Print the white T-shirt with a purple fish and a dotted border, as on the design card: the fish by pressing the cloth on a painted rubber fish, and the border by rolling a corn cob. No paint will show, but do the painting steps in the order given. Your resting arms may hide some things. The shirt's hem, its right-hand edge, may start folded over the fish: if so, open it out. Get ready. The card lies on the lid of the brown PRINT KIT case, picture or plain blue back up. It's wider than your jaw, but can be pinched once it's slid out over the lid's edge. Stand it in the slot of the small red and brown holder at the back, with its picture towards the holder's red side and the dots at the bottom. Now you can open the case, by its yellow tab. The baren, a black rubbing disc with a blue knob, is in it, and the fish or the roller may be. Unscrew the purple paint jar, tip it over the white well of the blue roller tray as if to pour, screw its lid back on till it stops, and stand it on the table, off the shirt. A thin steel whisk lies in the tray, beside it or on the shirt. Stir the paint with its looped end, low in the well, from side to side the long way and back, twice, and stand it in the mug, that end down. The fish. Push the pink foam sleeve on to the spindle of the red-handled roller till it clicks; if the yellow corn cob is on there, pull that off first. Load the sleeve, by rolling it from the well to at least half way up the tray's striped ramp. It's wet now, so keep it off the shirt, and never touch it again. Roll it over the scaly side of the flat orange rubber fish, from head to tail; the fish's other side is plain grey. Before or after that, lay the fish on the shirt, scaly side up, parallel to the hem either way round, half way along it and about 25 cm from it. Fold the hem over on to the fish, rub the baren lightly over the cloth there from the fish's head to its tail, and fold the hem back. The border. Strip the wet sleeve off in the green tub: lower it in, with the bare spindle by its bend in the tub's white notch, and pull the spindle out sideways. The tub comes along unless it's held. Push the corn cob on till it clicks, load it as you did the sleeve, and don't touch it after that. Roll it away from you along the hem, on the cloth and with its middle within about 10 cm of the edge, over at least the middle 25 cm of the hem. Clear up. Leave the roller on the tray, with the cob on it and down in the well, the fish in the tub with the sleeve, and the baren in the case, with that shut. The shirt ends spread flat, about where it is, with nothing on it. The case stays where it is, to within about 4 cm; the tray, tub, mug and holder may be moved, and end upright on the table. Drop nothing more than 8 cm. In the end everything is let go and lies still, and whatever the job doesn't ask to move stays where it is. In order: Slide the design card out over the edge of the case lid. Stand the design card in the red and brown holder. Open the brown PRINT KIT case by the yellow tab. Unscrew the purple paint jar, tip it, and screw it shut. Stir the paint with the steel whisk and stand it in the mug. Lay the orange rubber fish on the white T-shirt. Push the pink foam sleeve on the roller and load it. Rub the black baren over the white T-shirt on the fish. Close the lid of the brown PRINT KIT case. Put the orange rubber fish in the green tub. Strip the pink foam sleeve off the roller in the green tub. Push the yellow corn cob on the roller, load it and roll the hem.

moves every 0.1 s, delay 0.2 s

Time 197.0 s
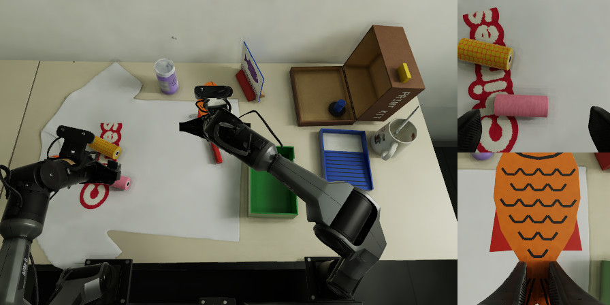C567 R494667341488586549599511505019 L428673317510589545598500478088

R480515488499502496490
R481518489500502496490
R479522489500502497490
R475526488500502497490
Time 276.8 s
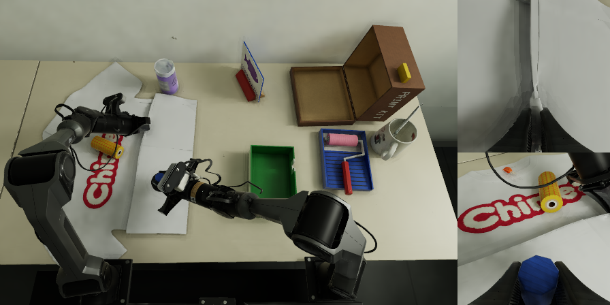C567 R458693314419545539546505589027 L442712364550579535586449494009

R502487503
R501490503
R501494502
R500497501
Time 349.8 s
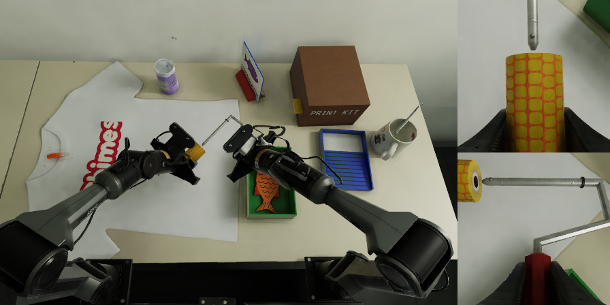C567 R513684331463578550569487571020 L481693328538585537572499430041

L506498506
L504499505
L504499506
L504499506
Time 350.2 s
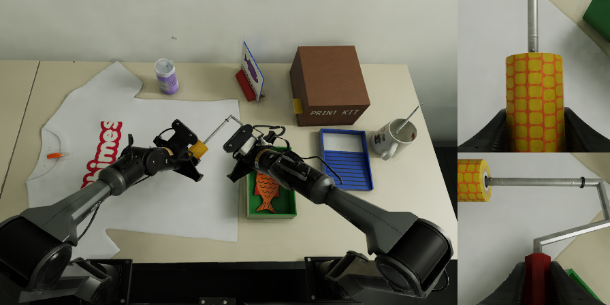C567 R513684331463578550569487571020 L483693330538585537572498431041

L504499505
L503499504
L502499503
L501499503
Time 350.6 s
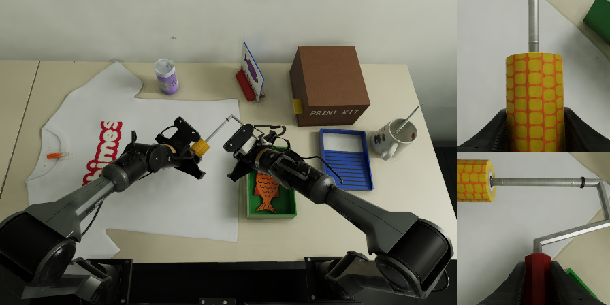C567 R514684332463578551569487571020 L484693331538585536572498431041

L501499503
L501499503
L501499503
L501499503
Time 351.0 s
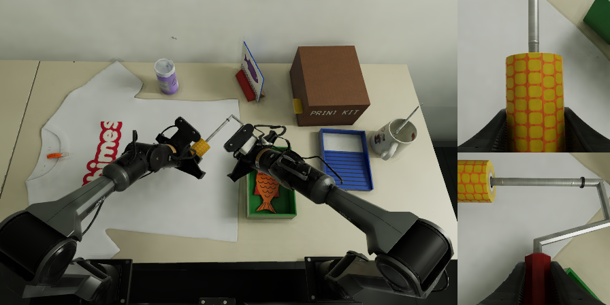C567 R514684332463578551569487571020 L484693331537586536572498430041

L501499502
L501499502
L501499502
L500499502
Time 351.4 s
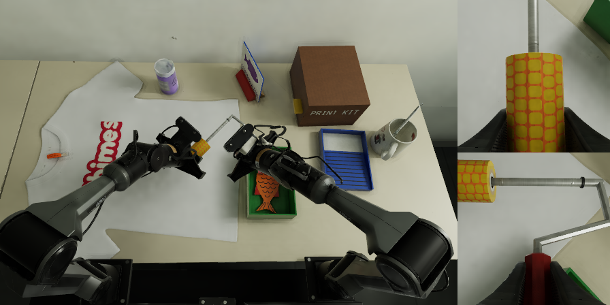C567 R514684332463578550569487571020 L484693331537586536572498430041

hold
R502500502
R503500502
R503500502
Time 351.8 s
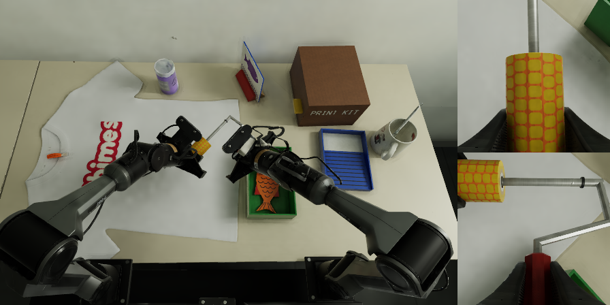C567 R513684331462578550568487572020 L485692332537585537572499430041

R503500502
R502500502
hold
L506499506
L514497513
L520495520
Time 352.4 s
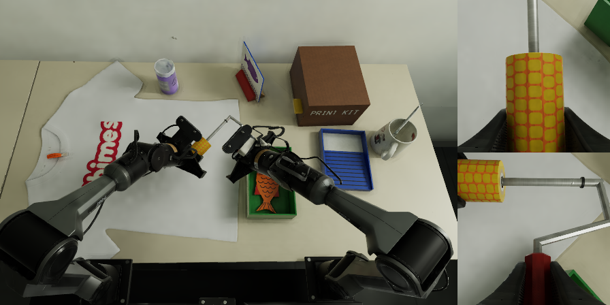C567 R513684331462578550568487572020 L485692332537585537572499430041

L523495523
L516497516
L514497514
L514497514
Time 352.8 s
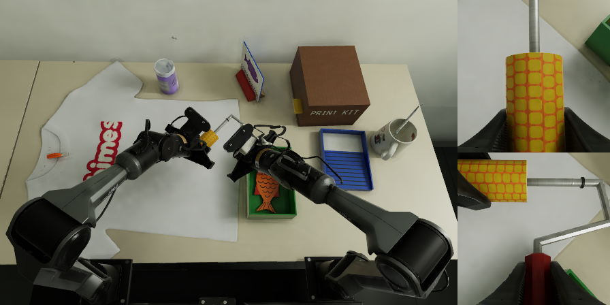C567 R513683332463578551569487571020 L491691339538585537572499430041

L515497515
L510498510
L508498508
L508498508
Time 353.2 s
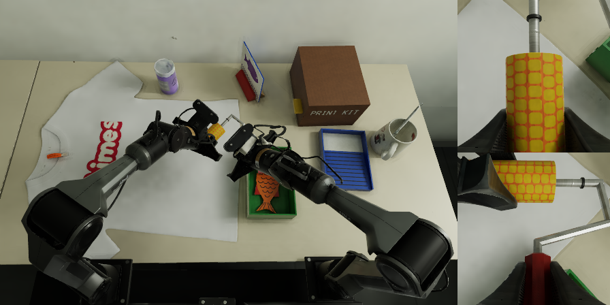C567 R514683332463578551569487571020 L495690343537585537571499430041

L509498509
R498500498 L509497510
R496500498501497499490 L509496511501498498490
R495499498502497499490 L510496512501497497490
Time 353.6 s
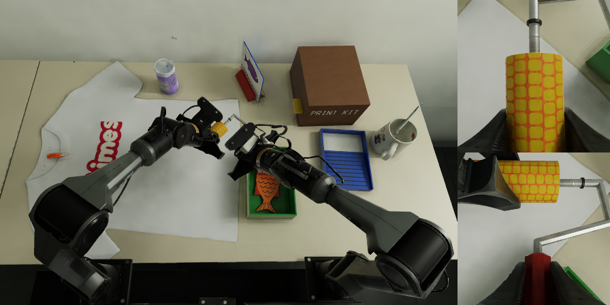C567 R515684332464578551571488569020 L497691344536586535570500428041

R498499499 L509496511501498498490
L506497508
R503500502 L504498505
R502500502 L503499504
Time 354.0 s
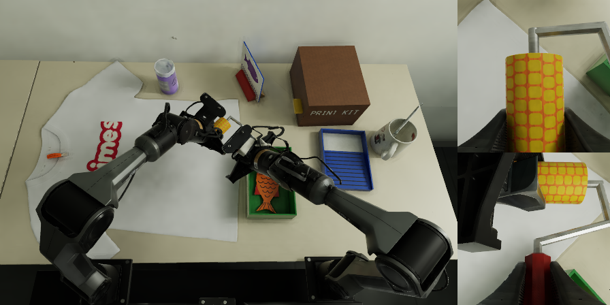C567 R513684331463578550569487571020 L499690347537586536571498430041

L502499503
L502499503
L502499503
L502499503
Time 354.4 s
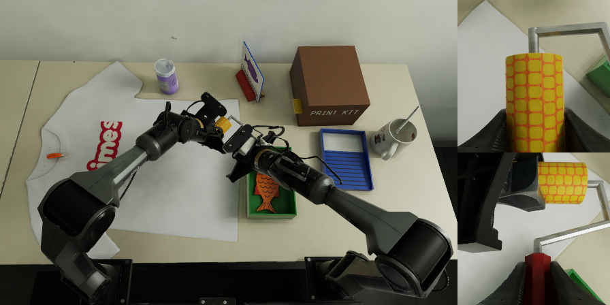C567 R513683331463578551569487571020 L499690347537586536571498430041

L501499502
hold
hold
hold
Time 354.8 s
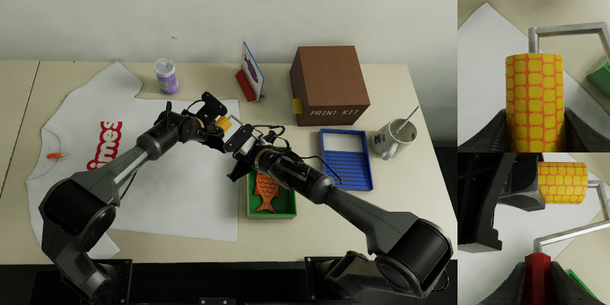C567 R513683332463578551569487571020 L500690348537586536571499430041

L501500501500499499527
L500500501500499499527
L500500500500500500519
R502499502 L498503496
R502499502 L498503495
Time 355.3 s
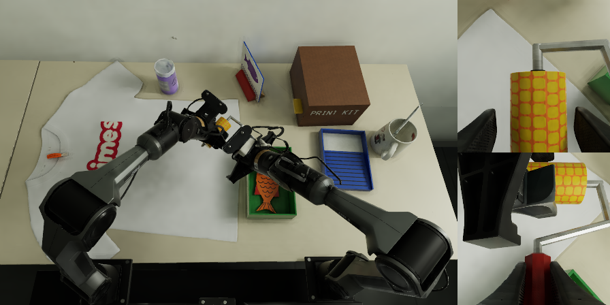C567 R513684331463578550568486572020 L500689349538584539573499431066

R501499501 L498503496
L498503496
L492493490
L486482484
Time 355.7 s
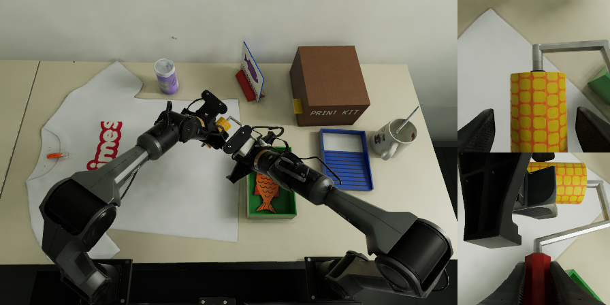C567 R513684331463578550568486572020 L500689348538585537572498431067

L477475479500499500500
L470473478500497500500
L470478482500497501500
L465486483500494501500
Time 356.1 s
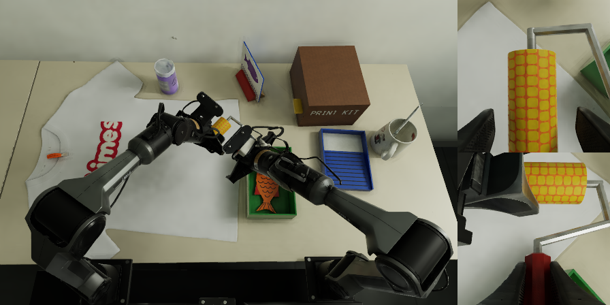C567 R513684331463578550569487572020 L495683343538585537572498431067

L461492484499492501500
L456495484499490501500
L469496489499493501500
R510499501498503500490 L469496489500493501500
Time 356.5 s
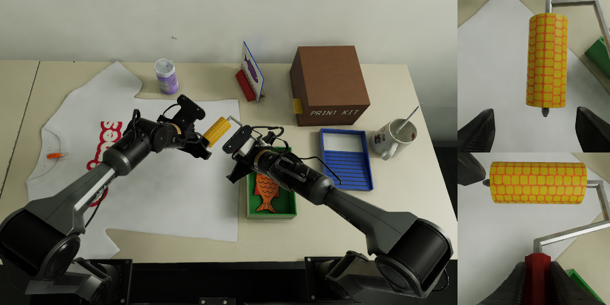C567 R513684331463578551569486572020 L484679337535586539577497437067

R519498501496506500490 L465496487500492502500
R527498501495508499490 L459496484499490502500
R520500498495506499490 L469497489499492501500
R526502497494507499490 L469497489499492501500
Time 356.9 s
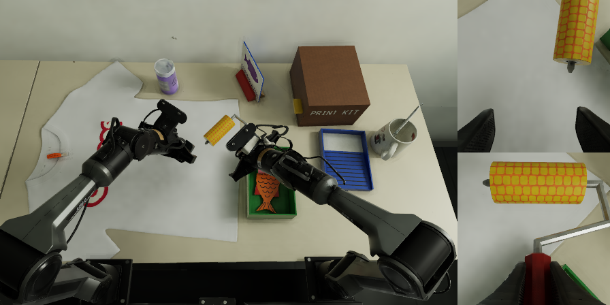C567 R517682332465579551572487568020 L473678334530586541582498444067

R534502497493509499490 L465497487499492501500
R543502498491511499490 L460497484499491501500
R532503497493508499490 L469498488499493501500
R531504496492508500490 L469498487499493502500
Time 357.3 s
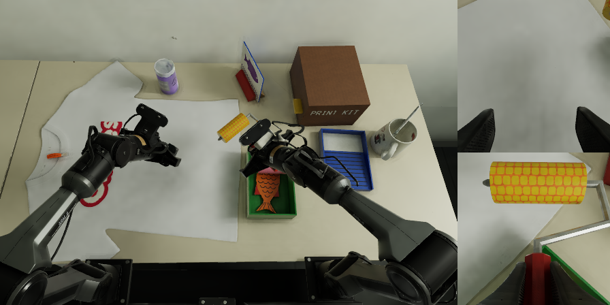C567 R528681333471581550578490561020 L462676330526587543588498452067

R533505496492509500490 L465497486499492502500
R539504496490512500490 L458497483499491502500
R527504495492508499490 L469498488500493502500
R528504495492509499490 L469499487499494502500
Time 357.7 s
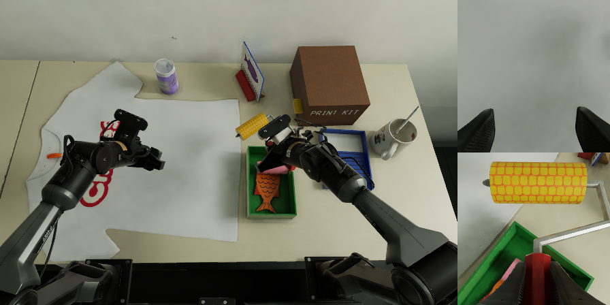C567 R540681333478586547585494552020 L450675326520587544592498462067

R532502497492510500490 L466498486499493502500
R539501499491513500490 L459498483499491502500
R527500499493509501490 L472499486499494501500
R527499499493509501490 L475499487499494500500
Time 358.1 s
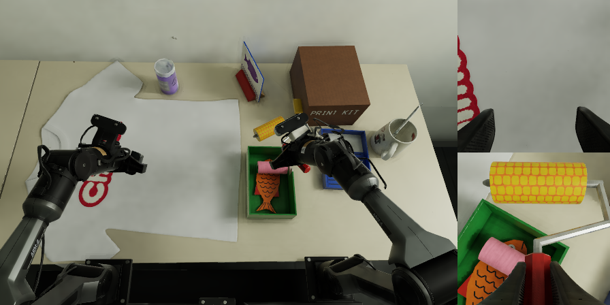C567 R551682333484589543590496542020 L440674322515588545595500469067

R531500499493510501490 L474498487499494499500
R538500499491512500490 L469498485499492500500
R541502499490513500490 L479499489499495500500
R541503499489514500490 L491500493
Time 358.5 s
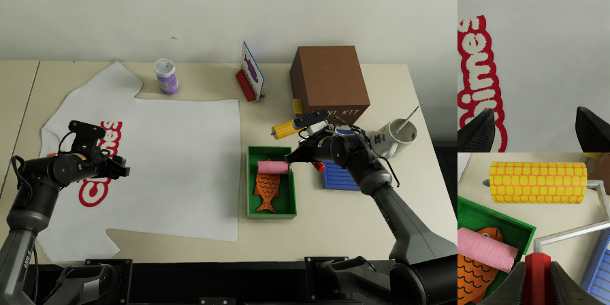C567 R562681333490592539595498531020 L430673319511588545597500477067

R535505498489513501490 L498501496
R534505498490511501490 L501501497
R537505498490511501490 L501501497
R539505499491510501490 L501500497
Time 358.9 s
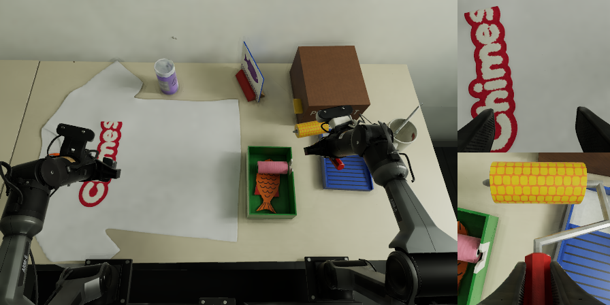C567 R576681334496595532599499516020 L428673318510589545598500478067

R540506499490511501490 L501500498
R537506499490510501490
R532506498491510501490
R525506497492508501490
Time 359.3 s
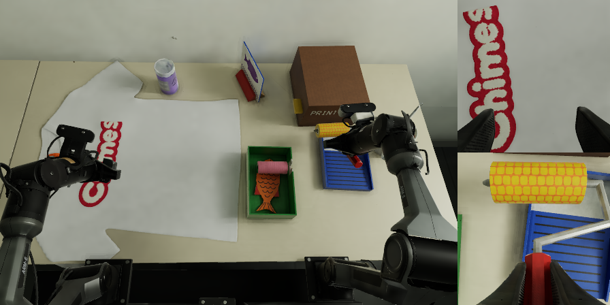C567 R590681335501597525600499502020 L428673317510589545598500478067

R517511498493505501490
R511515499495502501490
R507517500496501501490
R505516501497501501490
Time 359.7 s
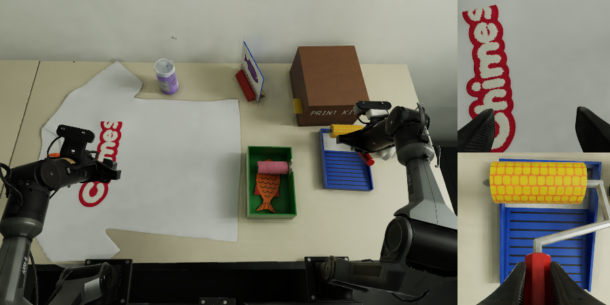C567 R597683335502598519600499495020 L428673317510589545598500478067

R504516500497500501490
R503516499497500501490
R503516498497500501490
R503516498496500501490
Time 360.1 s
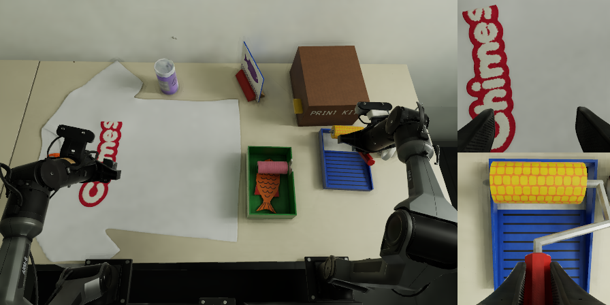C567 R598685336502598519600499493020 L428673317510589545598500478067

R502514498496500501490
R500512498497500501490
R500509498
R500508497
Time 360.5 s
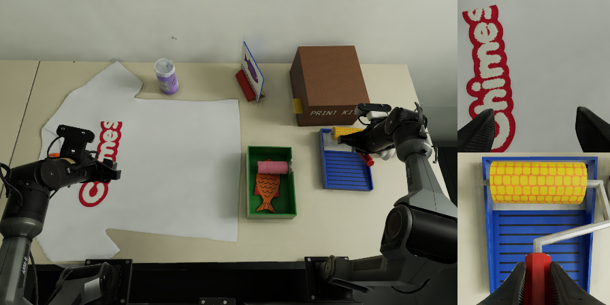C567 R599688336502598518600499493020 L428673317510589545598500478067

R499508496497500501490
R499508496497499501490
R499507496
R499504497
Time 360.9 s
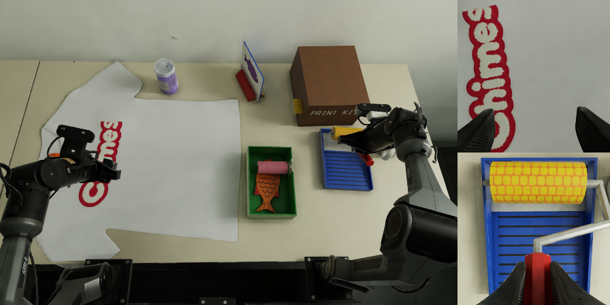C567 R599689336502598518600499493020 L428673317510589545598500478067

R499502499
hold
hold
hold
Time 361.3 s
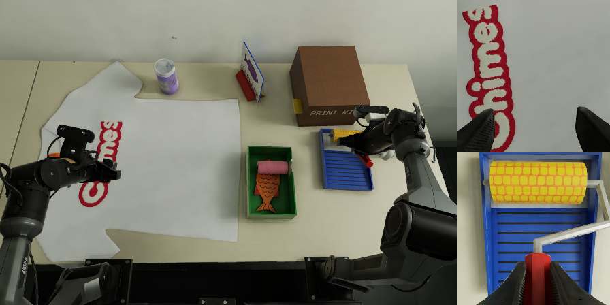C567 R599690336502599516600499494020 L428673317510589545598500478067

hold
R500509499
R500518499502500501490
R500522499
R501521501
R500516502
R500513503
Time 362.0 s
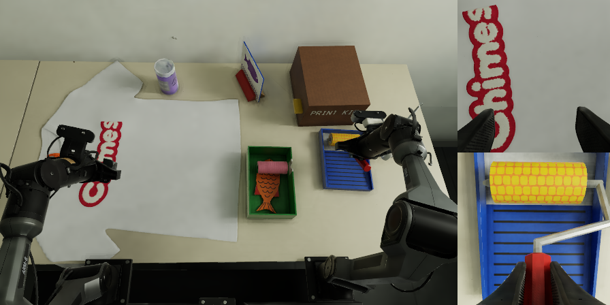C567 R600697335502599516600499494020 L428673317510589545598500478067

R499508503
R499505501
R499505499
R498505498
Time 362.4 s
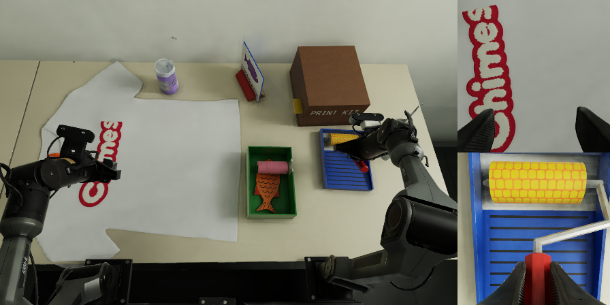C567 R600698336502598519600499494020 L428673317510589545598500478067

R498505489
R497505480
R497504470
R497503464
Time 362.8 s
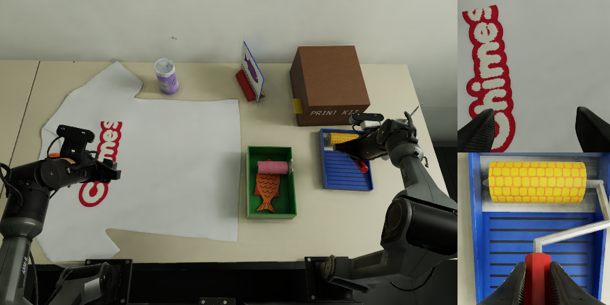C567 R600698334502598520600499494020 L428673317510589545598500478067

R496502461
R496501461
R496500461
R496499460
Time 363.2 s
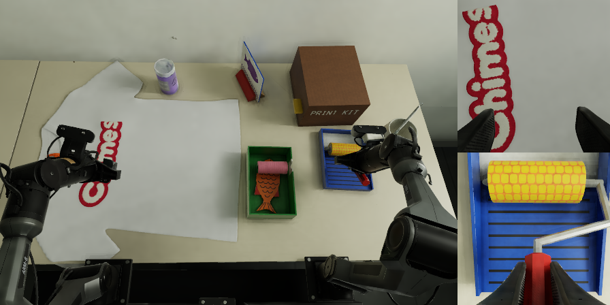C567 R599698323502598520600499493020 L428673317510589545598500478067

R496499459
R495499459
R495499461
R495498463
